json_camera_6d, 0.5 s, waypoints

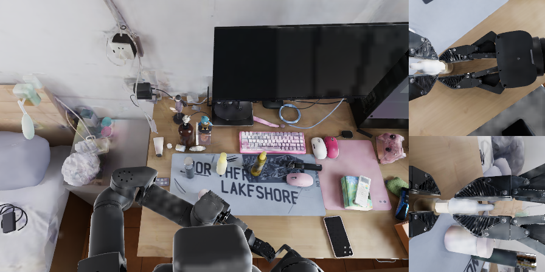R 39 369 1176, -84 -29 45, 48 -78 40, 25. L 37 340 1125, 0 46 89, -60 71 -37, 23. Camera 1233, 0 -46 -89
{"right": {"position": [0.039, 0.369, 1.176], "rotation": [-0.236, -0.557, -0.796, 0.484, -0.778, 0.401], "gripper": 0.025}, "left": {"position": [0.037, 0.340, 1.125], "rotation": [0.798, 0.535, -0.277, -0.603, 0.706, -0.372], "gripper": 0.023}}

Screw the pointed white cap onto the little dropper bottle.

{"right": {"position": [0.039, 0.369, 1.176], "rotation": [-0.236, -0.557, -0.796, 0.484, -0.778, 0.401], "gripper": 0.017}, "left": {"position": [0.037, 0.349, 1.139], "rotation": [0.795, 0.538, -0.279, -0.606, 0.702, -0.374], "gripper": 0.009}}
